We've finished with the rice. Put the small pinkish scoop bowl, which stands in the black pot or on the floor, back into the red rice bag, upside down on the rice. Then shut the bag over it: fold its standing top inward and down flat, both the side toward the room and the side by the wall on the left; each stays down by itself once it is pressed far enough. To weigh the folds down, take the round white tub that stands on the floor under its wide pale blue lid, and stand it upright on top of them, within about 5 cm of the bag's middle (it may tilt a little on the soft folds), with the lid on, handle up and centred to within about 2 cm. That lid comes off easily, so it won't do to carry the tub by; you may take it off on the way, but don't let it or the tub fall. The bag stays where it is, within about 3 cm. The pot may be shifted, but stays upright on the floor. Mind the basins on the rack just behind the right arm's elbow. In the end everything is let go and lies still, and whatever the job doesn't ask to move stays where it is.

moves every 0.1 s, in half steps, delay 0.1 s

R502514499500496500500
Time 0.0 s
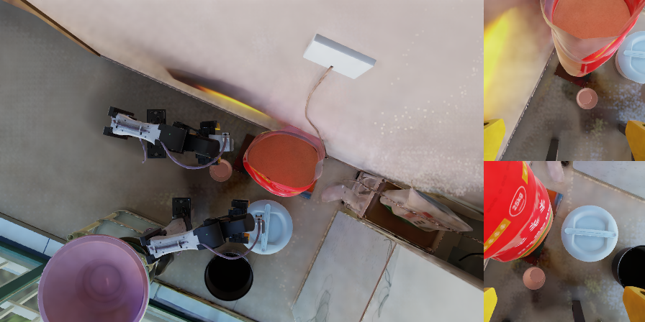C591 R509850193546589501500501400094 L483844261547588502503501400094

R504530495501494502500
R505554494499488503495
R506562488500484500495
R500544490499484498500
R500546493500482500495
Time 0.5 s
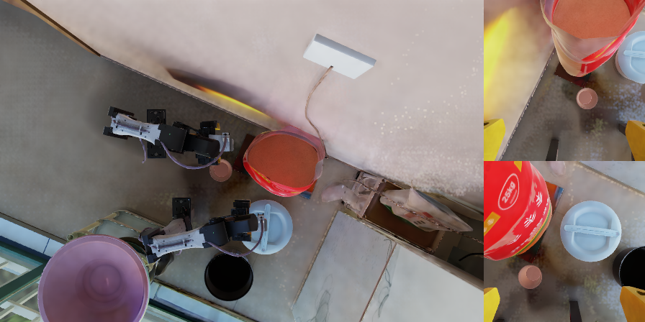C591 R510861192542591502504501400090 L483844261547588502503501400094

R502554496501480497495
R501570494500478500500
R498550497500482500500
R496548501500480500494
R498552504501478497494
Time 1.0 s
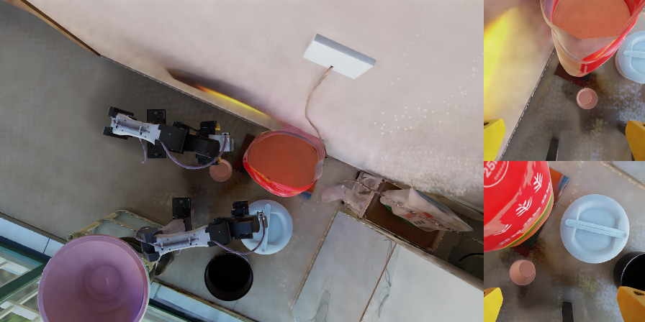C591 R511875191539592506514501401084 L483844261547588502503501400094

R492570503500476500500
R492554503500480500500
R490552507500480500494
R492554513501478497494
R486568515500476500500
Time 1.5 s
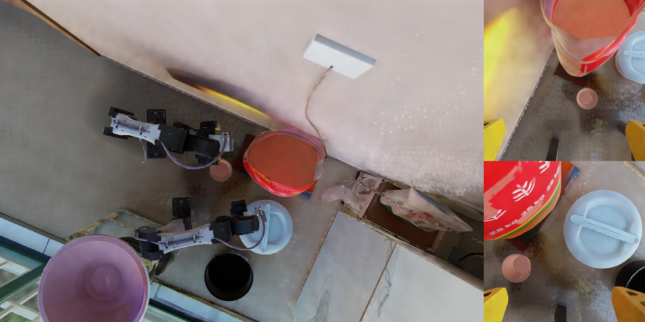C591 R509889193536593511526501403076 L483844261547588502503501400094

R487552514500480500500
R485550520500480500493
R485554527500478500493
R475568534499474503500
R479554526499478503500
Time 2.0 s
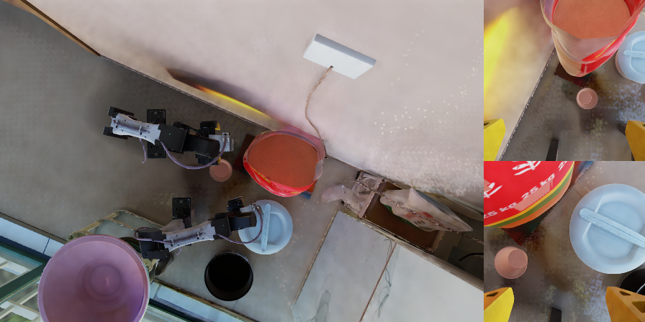C591 R506903195534593514537501407068 L483844261547588502503501400094

R476556529499480503494
R475558537499478503494
R466568543498476504500
R471554532498482504500
R470550533498482504495
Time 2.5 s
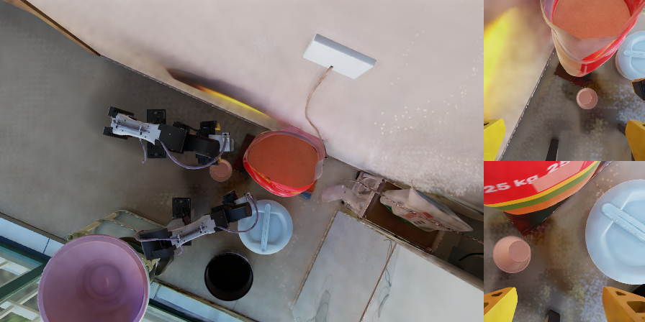C591 R501915202529594517549501413063 L483844261547588502503501400094

R469552539498482504495
R460562545496480505500
R467548530496486505500
R467544530497490502494
R467544540497490499494
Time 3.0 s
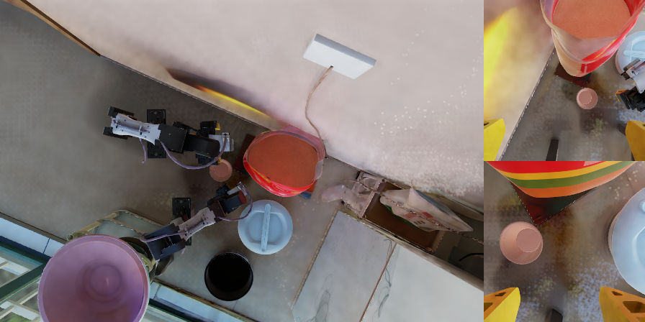C591 R493927211524595521562501421055 L483844261547588502503501400094

R457554547495488503500
R464544529495494506500
R467540530495494503495
R467540540497492499495
R455546548496490501500
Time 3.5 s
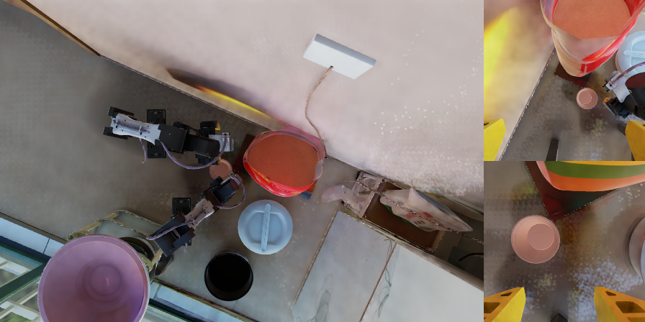C591 R485936221520595522571502429049 L483844261547588502503501400094

R463536531495496503500
R464534532494498502500
R465534541497496499500
R458538548496492501500
R470530538
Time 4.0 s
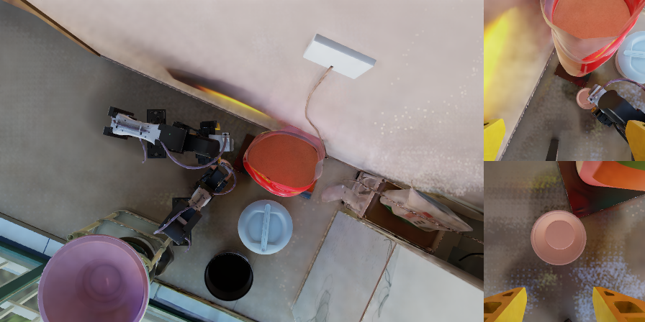C591 R475945229514597521578502437049 L483844261547588502503501400094

R480522538499500498492
R490514546501500494492
R491510547504498495500
R495508542504500495500
R498506536
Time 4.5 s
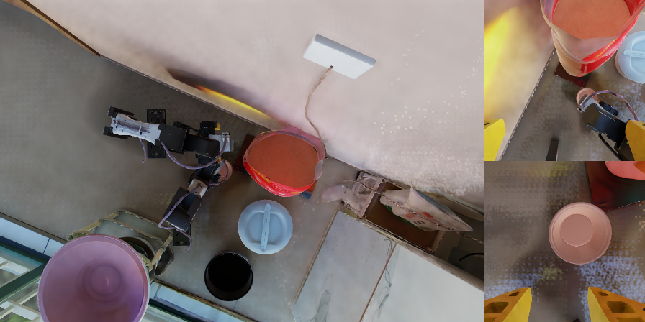C591 R468950234512597519580502441041 L483844261547588502503501400094

R500504534504502495500
R501502533504500495500
R503502532504500495500
R503502532504500495500
R503502532
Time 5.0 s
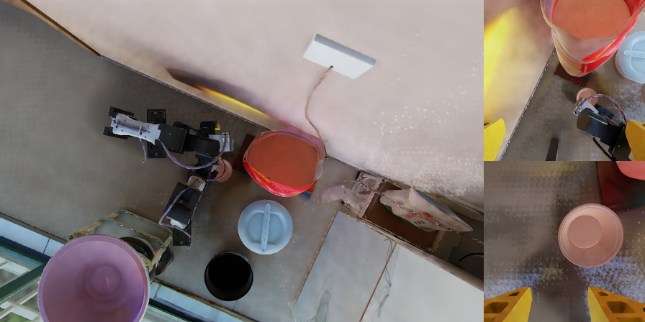C591 R466951237511598519581502442041 L483844261547588502503501400094

R505500528504502495500
R510498525504502495500
R512496521504502495500
R512496521504502495500
R511496519504502495500
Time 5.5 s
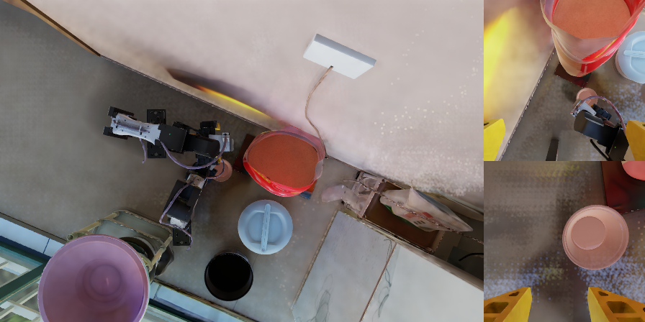C591 R465952238511598518582502442041 L483844261547588502503501400094

R511496519504502495500
R509496516
R506498508
R502498503
hold
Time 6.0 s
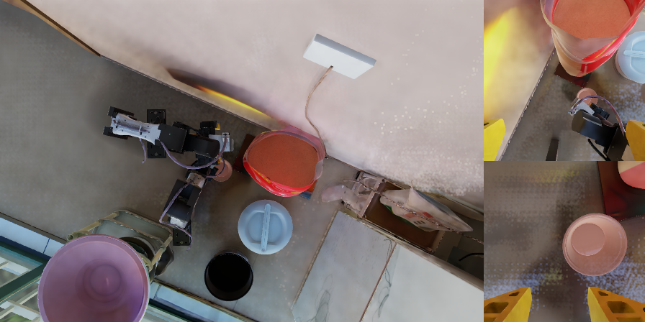C591 R466952240513597520581501441041 L483844261547588502503501400094

hold
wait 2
R501512502
R501522502
R501542497
R501556494
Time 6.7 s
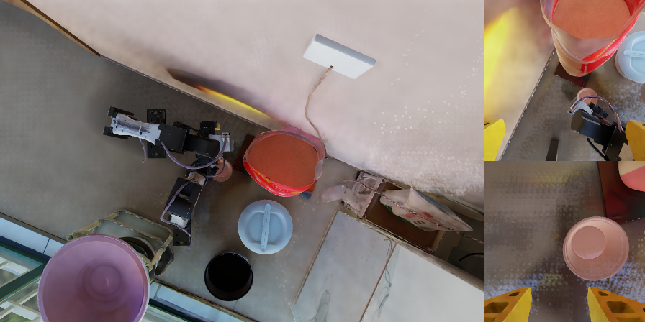C591 R467954242514597521581501441041 L483844261547588502503501400094

R502572492
R502580489
R501562487
R498562487
R500564493
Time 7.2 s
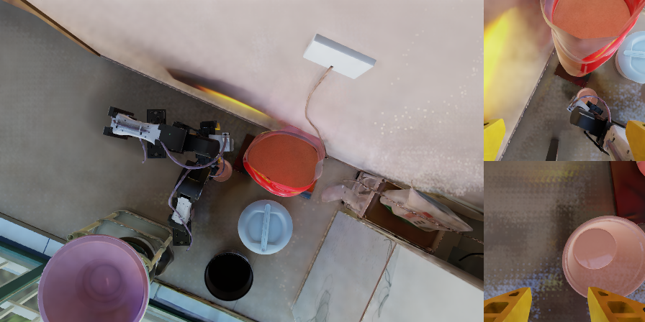C591 R467969242514597521581501441041 L483844261547588502503501400094

R500570493
R497548485494498502500
R498538487
R502534492
R502536492
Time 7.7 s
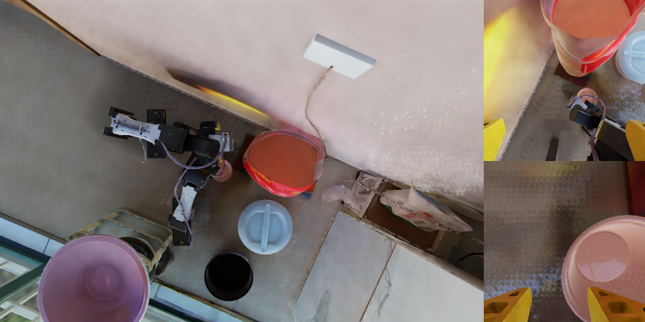C591 R467980243514597521581501441041 L483844261547588502503501400094

R497532485
R498526487
R499522488
R499520488
R499520488
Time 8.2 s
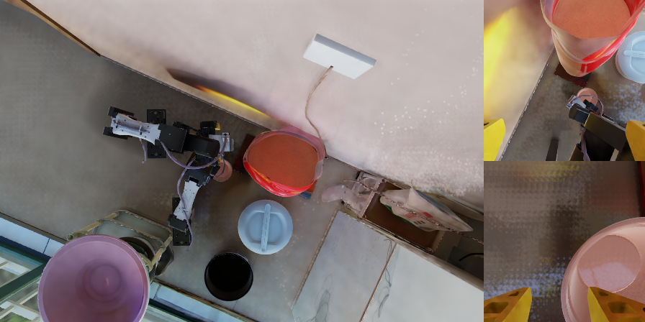C591 R467985242514597521581501441041 L483844261547588502503501400094

R499520488
R498516487
R498510487
R498504487
R499502488
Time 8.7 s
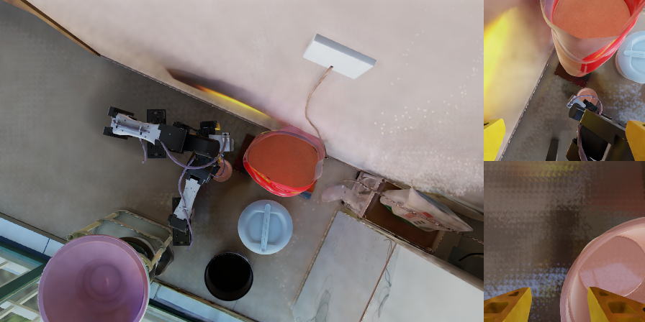C591 R467988242514597520581501441041 L483844261547588502503501400094

R499502488
R499502488
R499502488
R499502488
R499502488
R500502493
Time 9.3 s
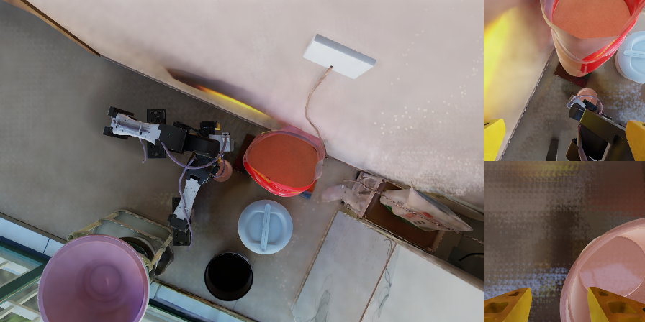C591 R467988242514597520582500442041 L483844261547588502503501400094

R499500496
hold
hold
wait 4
R500500500500502500460
R500500500500502500460
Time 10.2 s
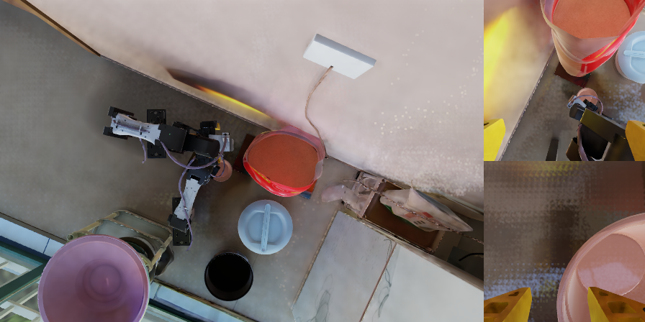C591 R467988241514597520582500442028 L483844261547588502503501400094

R501500502500500500486
R496502498501502504495
R494502499501502504495
R494502499501502504495
R494502499
R496502498
R494488499
R494472499
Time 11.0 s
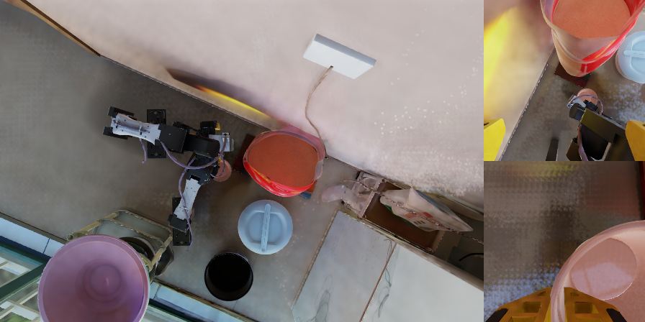C591 R468988241516597520582498442006 L483844261547588502503501400094

R494444499
R495420506
R501432519507500503497
R508424533512500499497
R507418527509500499497
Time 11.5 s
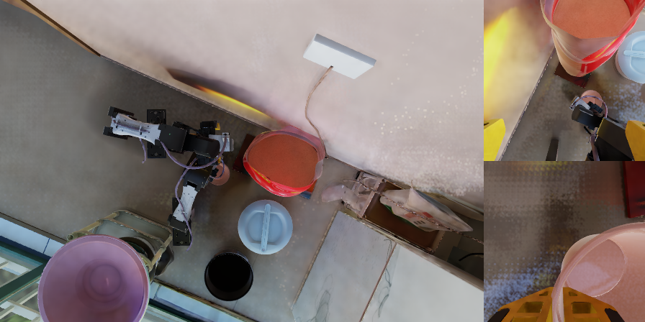C591 R467979238514598516582498442004 L483844261547588502503501400094

R504402524509500499497
R505426525510502498497
R509426523512502499497 L502500499497498499500
R507422507508504502497 L506498498494498499500
R509406503508504502497 L508498497491498497500
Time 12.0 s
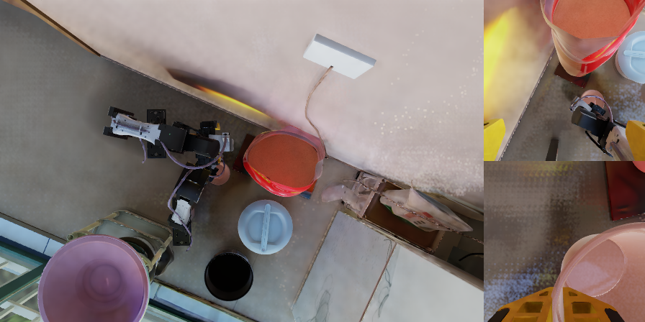C591 R467964238513598516581498442004 L483844261547588502503501400094

R513426518513502498497 L508498497493498497500
R515432507518512505497 L511496495488496496500
R514434481518520512497 L515494494482492495500
R515434475517522515497 L517494493481492494500
R520430484524522513497 L520494491477490494500
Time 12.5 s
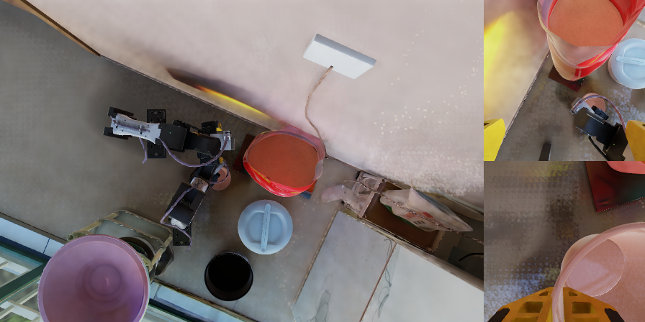C591 R470951233512597519576503435004 L485843261550587497506494400094

R520430479526524516497 L524494488471490493500
R517434476523522516497 L522494490469490494500
R518432480525520515497 L521496485468492496500
R520428479526520516497 L524494481465492495500
R520432484526518513497 L524494481465492495500
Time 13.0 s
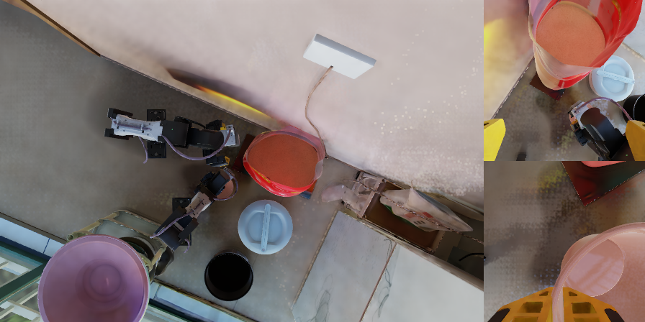C591 R475939224507596527559518421004 L491841259555582486511477403094

R525428487527516511497 L524494481463492496500
R531420488530518511497 L525492480461494496500
R537420497529516507497 L522492482463494496500
R548412503533516502497 L522494480463496499500
R547408497532516504497 L526492477460496499500
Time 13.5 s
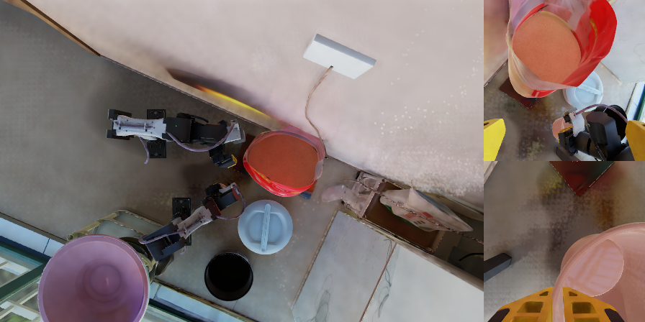C591 R478928215501594535539532414004 L497840257560575472515455412094

R545412498530516501497 L524494478463496499500
R550408499532516500497 L526498477462498502500
R550406495533516502497 L528498478460500501500
R550410495530516498497 L527500479462500502500
R550408495530516498497 L526502477461502503500
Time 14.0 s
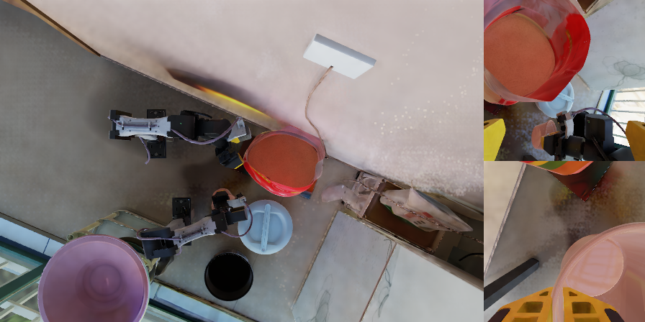C591 R485914209500588548517548414004 L504837253565563457515434426094

R549406493530518501497 L527498476461502503500
R550412495529516499497 L527500479463502503500
R550412495530516501497 L526500477462504505500
R549408493531518503497 L530500477460506506500
R551410494530518501497 L528502478461506507500
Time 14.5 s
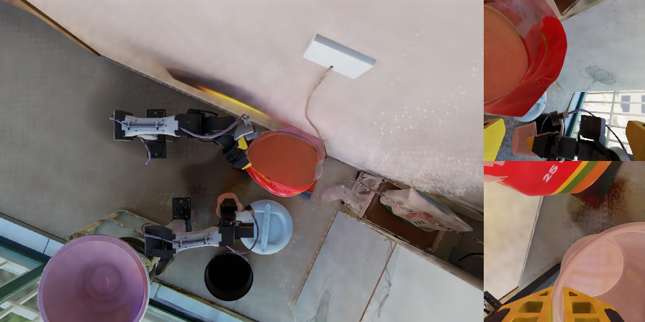C591 R492901205502581558500558419004 L510836250566551445512420441094

R554408497529518499497 L527504476462508509500
R555406496530520501497 L527502476461510510500
R553408495530520501497 L527502476462510509500
R553406495531522503497 L527504476464512511500
R554402497532522504497 L529506475462514512500
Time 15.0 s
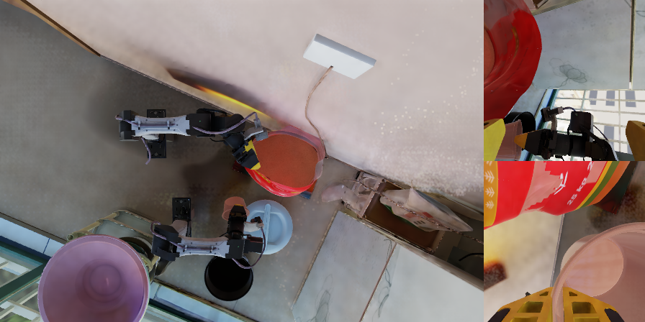C591 R501887201507573568485569429004 L517834246564537433510409460094

R555404498531524503497 L527506476464514511500
R558402499531524503497 L527508476464516515500
R554400501533524506497 L527508476464518515500
R556400500533524506497 L531506474466520514500
R556400503533524506497 L529508475470522516500
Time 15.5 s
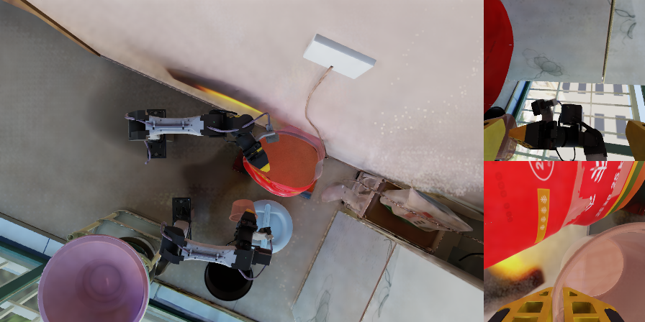C591 R511873198514562577471577443004 L525833241558521421508402480094

R557398505533524506497 L529510472471524518500
R555396506533522506497 L531500471471524515500
R539416507528518505497 L520488476477520509500
R540416509529516507497 L519482475481522508500
R544412511532516507497 L526480470481526508500
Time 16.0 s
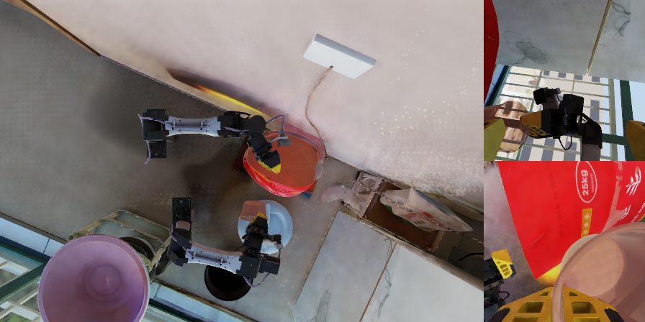C591 R521858197523551583459582461004 L533837237547510412514401497094

R553402510533518506497 L534484464480528506500
R537418511528516505497 L523492470484524509500
R538416513528514505497 L522498468487526514500
R540410516531514506497 L526490467488528511500
R547404519533514506497 L533488463488530508500
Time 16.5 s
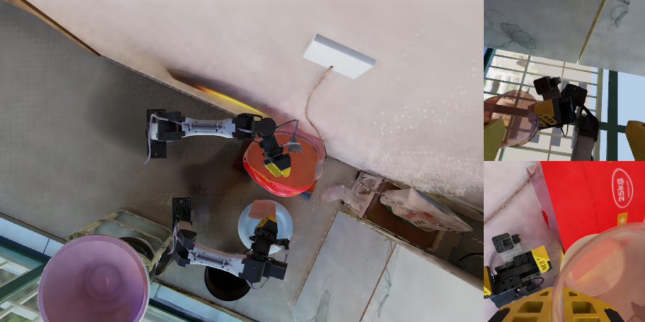C591 R530847197531542585454585475004 L540836232535502406518402504094

R531418520530510508497 L522496468491526508500
R523426523528506512497 L510500479494518509500
R520432525526504509497 L499494488496512505500
R520436525523502506497 L497488492498508501500
R511442526520500508497 L497488492
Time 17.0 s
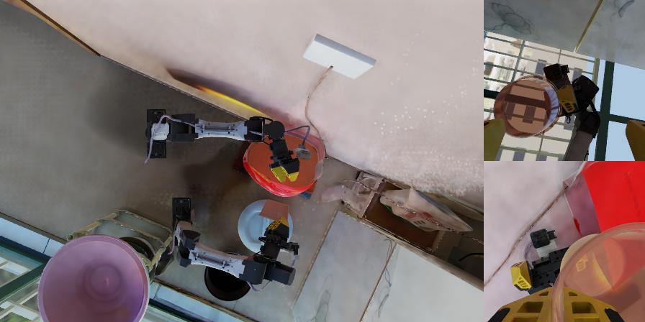C591 R539836196539533586451586490004 L543836229525499403523403507094

R507448524519498506497 L500492493
R504454524517498503497 L503494493
R503458522514496503497 L503498493
R500460524512496504497 L502502496
R500458524512496499497 L501504497
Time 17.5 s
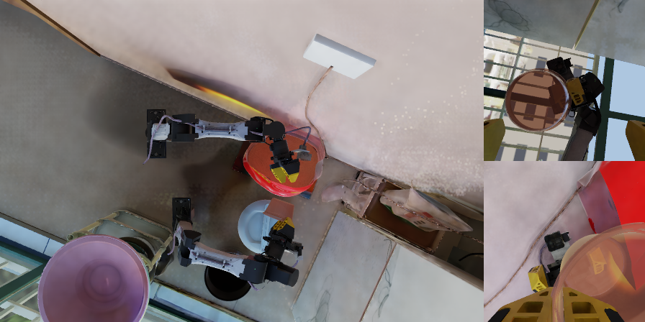C591 R543831197541528587447585498004 L543835228523498403522403507094

R500458524512496499497
R494464523510494500497
R489468522510494500497
R489468520507492495497
R488472521507492495497
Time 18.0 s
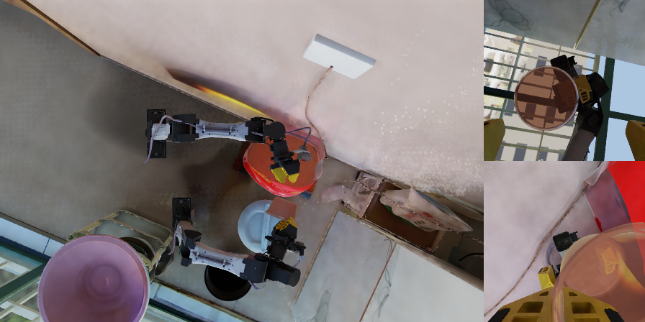C591 R545829198543526587446584501004 L543835228522498403523403507094

R488472521505492497497
R488474521505492497497
R488476518504492495497
R492486510503496498497
R495492503
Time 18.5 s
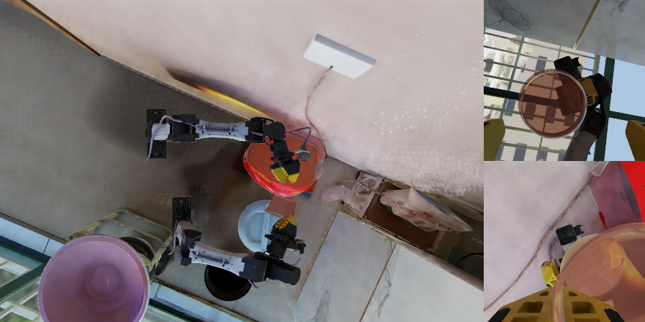C591 R544826200540524588447585501004 L543835228522498403523403507094

R497496502
R498496501
R498496501
R498496501
hold
hold
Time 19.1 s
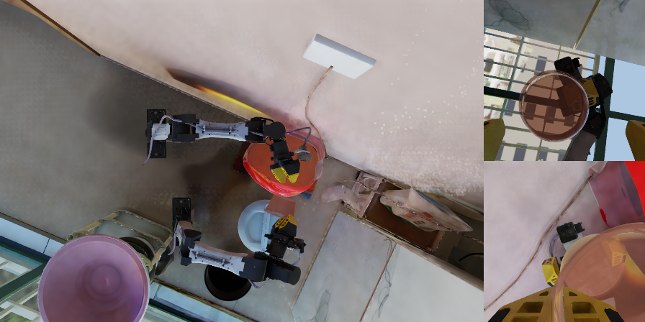C591 R544826200540523589447585502004 L543835228522498403523403507094

hold
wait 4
L499500488503498498500
L500502476508496497500
L499496467510496490500
L499484471509494482500
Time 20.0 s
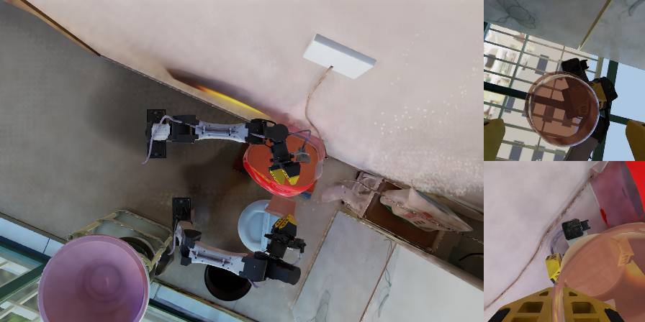C591 R544826200540523589447585502004 L543838225522502402528404504094

L501480480508492480500
L503480486507492483500
L501478487507492485500
L500474486506494484500
L497476485505494487500
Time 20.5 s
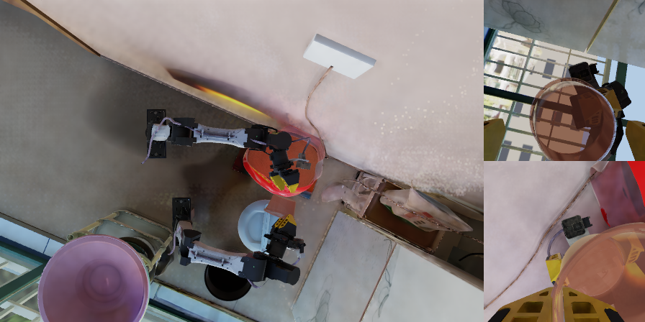C591 R543825200540523589447585502004 L543839220523506403524403500094

L498476490504494488500
L498476497503496491500
L498474501502496492500
L498474504500496490500
L497478502500496493500
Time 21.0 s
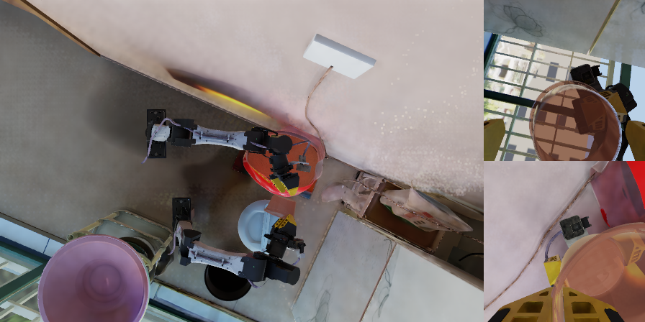C591 R543825200540523589447585502004 L544839218525508404522402498094

L495478503500498493500
L494480502500498493500
L494480502
L494480502
L494484502
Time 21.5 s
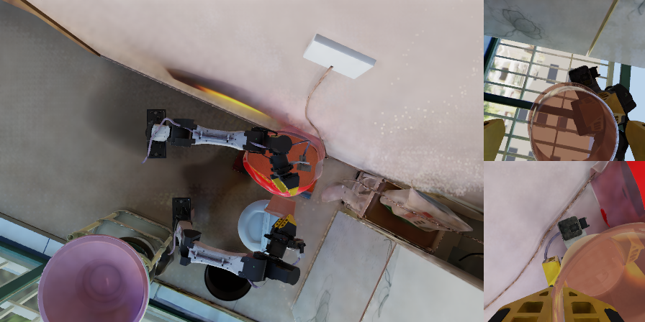C591 R543825200540523589447585502004 L544838218526508404520402498094

L496492501
hold
hold
L500504500
L500504500
L500504500
L500504500
L500504500
L500504500
L500504500
L500504500
L500504500
L500504500
L500504500
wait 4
L497500492501502502500
L493500486501504502500
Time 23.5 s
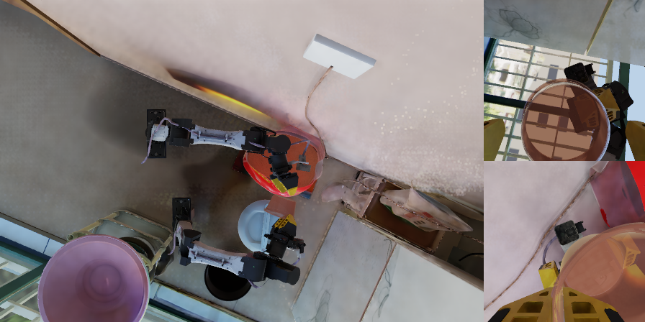C591 R543826200540523589447585502004 L543836218527507404518402498094

L488500476500506500500
L489496474499506498500
L488496476
L493498486
L494500487499504503500
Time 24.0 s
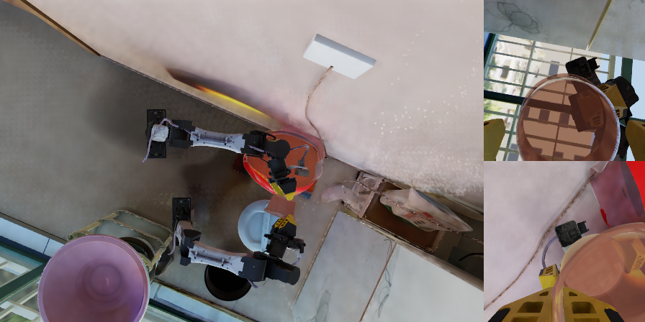C591 R543826200540523589447585502004 L541837214523507403518402497094

L494496487
L491496484
L492494481498504501500
L493496486
L496496491
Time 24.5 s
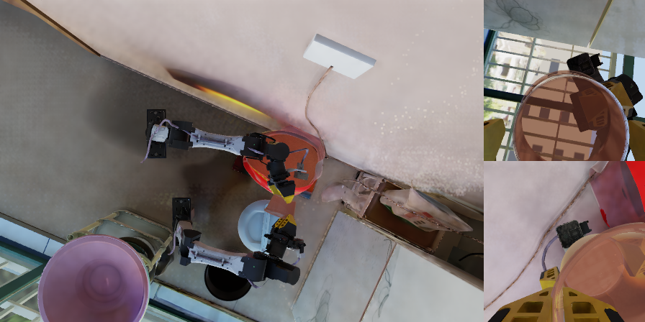C591 R543826200540523589447585502004 L540837211522507403518402497094

L498498497
L499498498499502503495
L499498498499502503495
L499498498499502503492
L499498498499502503492
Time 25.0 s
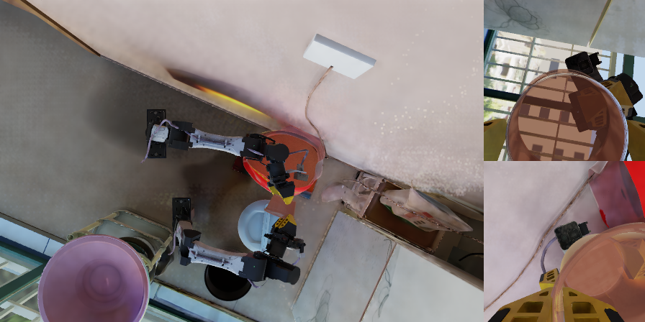C591 R544826200540524588447585501004 L540837211522507403518402497089

R499496498 L496498498500502500492
R499496498 L496498498500502500495
R499496498 L496498498500502500495
R499496498 L498498497500502500506
R499496498
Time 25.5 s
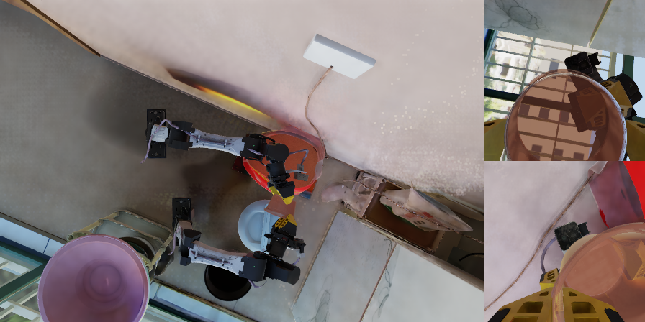C591 R544826200540524588447585501004 L540837211522507403518402497087

R499496498
R500496500
R498496501
R498496501
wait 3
R498498501501498497532
R500498500501498497532
R500500500500500500518
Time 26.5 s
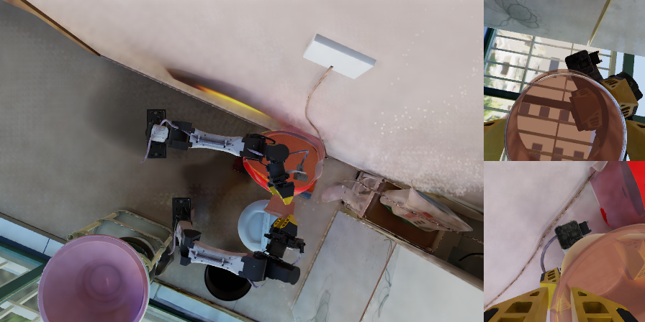C591 R543825201539522589448585502034 L539836209519507402518402497087

R503504498 L508502509
R505506497 L512502511
R505506497 L511502509
R499502484 L512504521
R492500471 L514506534
R490518458492500496500 L517506549503492498500
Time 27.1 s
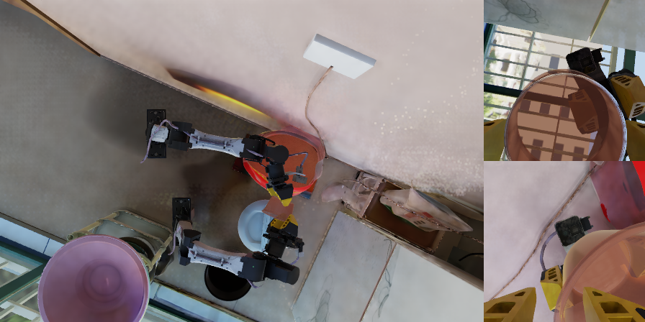C591 R541824201538523589446584502034 L539836210519507402518402497087

R493544451486498490500 L515506557507490493500
R499574464480494482500 L509500548512488482500
R502590479474490477500 L505490538515488473500
R498606487472490481500 L502480530515486465500
R496578491477494484500 L500470524512488468500
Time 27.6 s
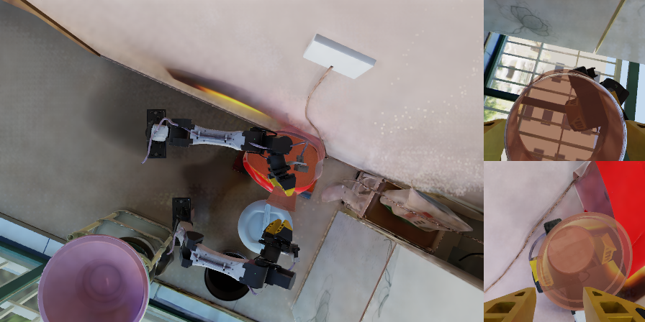C591 R538833195537529588449586494034 L542840218525513404519402492087

R493556493480496485500 L500470534518482466500
R487542495483496485500 L501480543525478466500
R483544497483496490500 L505488550533476460500
R486550497484496491500 L508490553538474457500
R489554498484496491500 L509490552541476454500
